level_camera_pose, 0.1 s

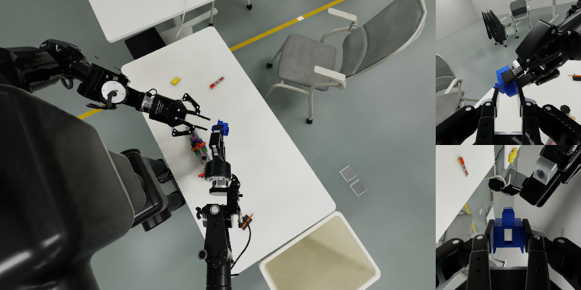R 4 539 175, 3 24 97, -18 -95 24, 37. L -42 519 195, 91 36 -20, -31 29 -90, 29. Camera 846, 0 97 23, 100 0 0
R501635294503524597482405524037 L490630299591536480469529410029

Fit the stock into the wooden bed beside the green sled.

R501635294503526597466409526024 L491627298587545478459538417029
